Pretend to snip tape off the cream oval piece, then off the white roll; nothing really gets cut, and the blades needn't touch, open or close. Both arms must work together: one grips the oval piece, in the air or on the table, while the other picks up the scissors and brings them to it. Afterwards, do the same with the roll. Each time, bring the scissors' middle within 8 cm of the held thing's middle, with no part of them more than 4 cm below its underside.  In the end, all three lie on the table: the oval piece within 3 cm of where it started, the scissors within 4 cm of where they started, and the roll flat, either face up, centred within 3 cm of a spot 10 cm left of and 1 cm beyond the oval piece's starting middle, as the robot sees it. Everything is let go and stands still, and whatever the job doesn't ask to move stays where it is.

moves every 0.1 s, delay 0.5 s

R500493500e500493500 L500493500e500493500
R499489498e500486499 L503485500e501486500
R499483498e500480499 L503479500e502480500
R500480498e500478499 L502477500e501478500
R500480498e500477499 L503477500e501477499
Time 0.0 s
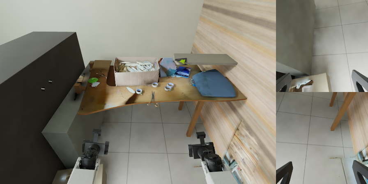C537 R588684366510560579599483500089e578653215 L440679367490559580599516500089e449653216 E500538

R500480498e500477499 L503477500e501477499
R499480498e500477499 L502477499e501477499
R499480498e500477499 L501477499e501477499
R500480498e500477499 L502477500e501478500
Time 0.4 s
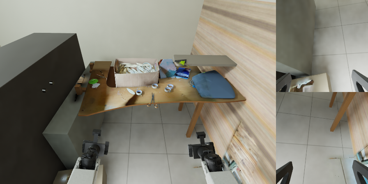C538 R589686362509560580599483501089e581656210 L442682362489559580599516501089e452656210 E500538

R500480498e500477499 L503477500e502478500
R500480498e500477499 L502477500e501478500
R500480498e500477499 L502477500e501477500
R500479499e500477499 L503477500e502477500
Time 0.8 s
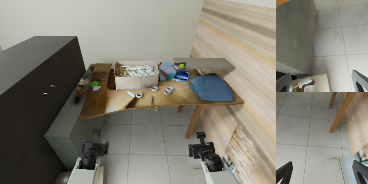C538 R589686362510560579599483501089e580656210 L441682362490559580599516500089e451656211 E500538

R499478499e500477499 L502477500e501477500
R499478499e500478499 L502477500e501478500
R500479499e500478499 L503477500e502478499
R500479499e500477499 L502477500e501478499
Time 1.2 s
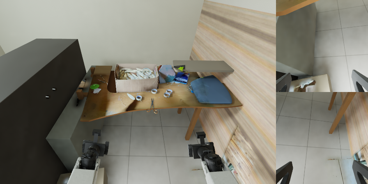C539 R584688361511560579599483500089e574658210 L436684363490559580599516500089e445658211 E500538

R500479499e500477499 L503477500e501477499
R500479499e500477499 L503477499e501477499
R499478499e500477499 L502477499e501477499
R499478499e500477499 L502477500e501477500
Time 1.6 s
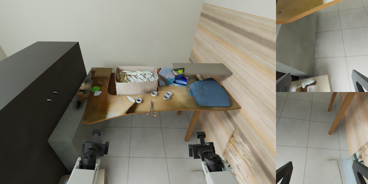C538 R591684363510560579599483500089e581654211 L443680364490559580599516500089e452654213 E500538

R500478499e500477499 L502477500e501478500
R500479499e500478499 L502477500e501478500
R500479499e500478499 L502477500e501478500
R500479499e500477499 L502477500e502477500
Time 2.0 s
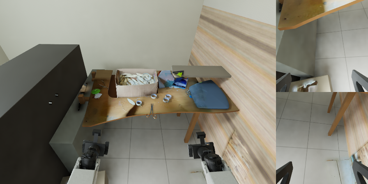C538 R590681364510560579599483501089e581651213 L442677365490559580599516500089e452651213 E500538

R500479499e500477499 L502477500e501477499
R500478499e500477499 L503477499e501477499
R499478499e500477499 L503477500e502477499
R499478499e500477499 L502477500e501477500
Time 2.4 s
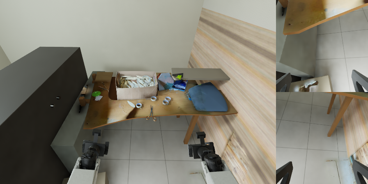C537 R590682365510560579599483500089e580652213 L442678366490559580599516500089e451652214 E500538

R500478499e500477500 L502477500e501478500
R500478500e500478500 L502477499e501478499
R500478500e500478500 L502477500e502478499
R500478499e500477500 L502477500e501477500
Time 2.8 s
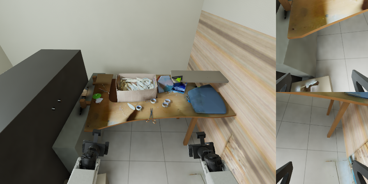C537 R589684364510560579599483500089e579654213 L441680365490559580599516500089e450654214 E500538

R499479499e500477499 L503477500e501477500
R499479499e500477499 L503477499e502477499
R500478500e500477500 L502477500e501477500
R500478499e500477500 L502477500e501477500
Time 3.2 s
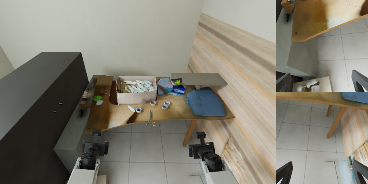C537 R591686362510560579599483500089e581656211 L443682364490559580599516500089e452656212 E500538

R500484499e500483499 L502483500e501484500
R500491499e500491499 L503490500e502491500
R499497500e500496500 L502496500e501496500
Re500498500 L503498500e501498499
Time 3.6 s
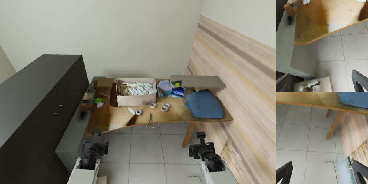C538 R589685362510560579599483500089e579656211 L441681364490559580599516500089e450656212 E500538

Re500498500 L502498499e501498499
Re500498499 L502498499e501498499
L502499500
L502499500
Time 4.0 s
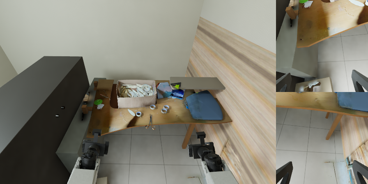C537 R588685366510560579599483500089e578655214 L440681367490559580599516500089e449655215 E500538

L502498500
L502498500
L502498500
L502498500
L502499500
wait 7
B505499499
B510497499
B514496500
B518495500
B519494500
B519494500
B519494500
B519494500
B519494500
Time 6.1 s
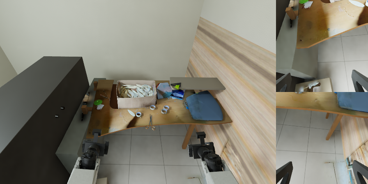C537 R589686365510560579599483500089e579656214 L441682367490559580599516500089e450656215 E500538

L500498500 B519494500
L499498500 B519494500
B519494500
B519494500
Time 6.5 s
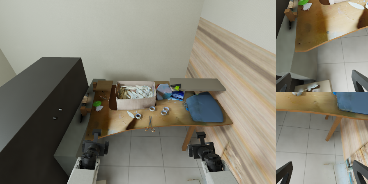C537 R592686365510560579599483500089e582656214 L444681367490559580599516500089e453656215 E500538

B519494500
B519494500
B519494500
B520494500
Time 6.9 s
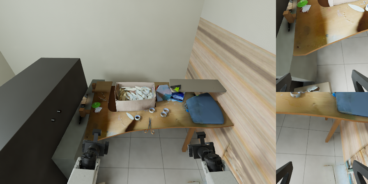C538 R588687358510560579599483500089e578657207 L440683360490559580599516500089e449657208 E500538

R501498500 B520494500
B520494500
B519494500
B519494500
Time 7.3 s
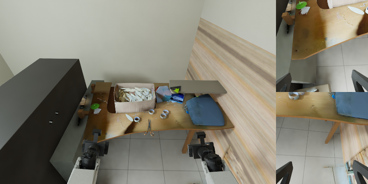C537 R591684368509560580599483501089e582654217 L443679368489559580599516501089e453654216 E500538

B519494500
B519494500
B519494500
B519494500
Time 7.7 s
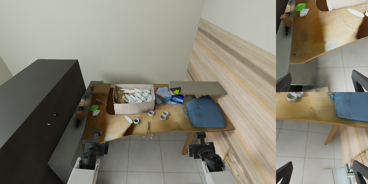C538 R587685367510560579599483500089e578655215 L439681368490559580599516500089e449655216 E500538

B519494500
B519495500
B519495500
B519494500
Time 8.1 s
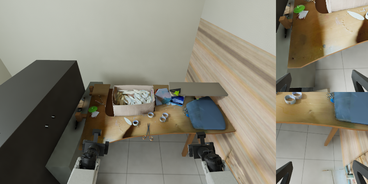C538 R590687362510560579599483500089e580657210 L442682363490559580599516500089e451657212 E500538

B519494500
B519494500
B519494500
B519494500
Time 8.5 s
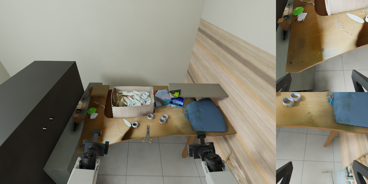C538 R590691366510560579599483500089e580660214 L442686367490559580599516500089e451660215 E500538

B519494500
B519494500
B520494500
B520494500
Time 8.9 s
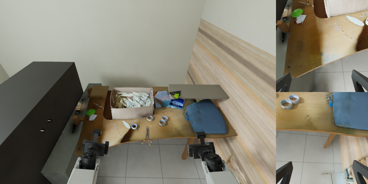C538 R588692365510560579599483500089e578662213 L440687366490559580599516500089e449662214 E500538

B520494500
B519494500
B519494500
B519494500
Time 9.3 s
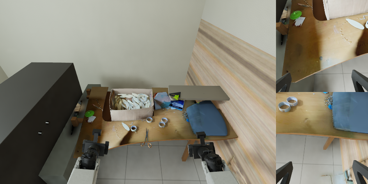C538 R592687364510560579599483501089e583656213 L444682365490559580599516501089e453656213 E500538

B519494500
B519494500
B519494500
B519494500
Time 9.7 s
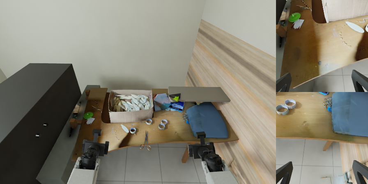C538 R588687364510560579599483501089e579657213 L440682365490559580599516500089e450657213 E500538

B519494500
B519494500
B519494500
B519494500
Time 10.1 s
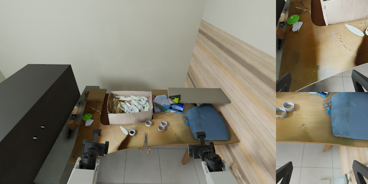C538 R592688363510560580599483501089e583658212 L444684364490559580599516501089e454658212 E500538

B519494500
B519494500
B519494500
B519494500
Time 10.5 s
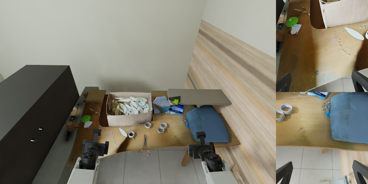C538 R590686365510560579599483501089e580656214 L442681366490559580599516500089e451656214 E500538

B519494500
B519494500
B520494500
B520494500
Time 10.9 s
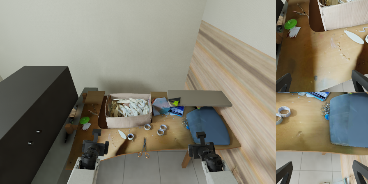C537 R588684365510560579599483500089e579654214 L440680367490559580599516500089e449654215 E500538

B520494500
B519494500
B519494500
B519495500
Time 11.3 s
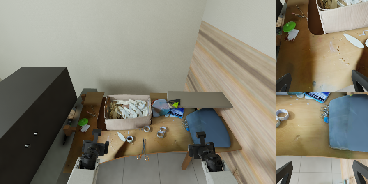C537 R589684366511560579599483500089e579653215 L441679369491559580599516499089e449653217 E500538

B519495500
B519494500
B519494500
B519494500
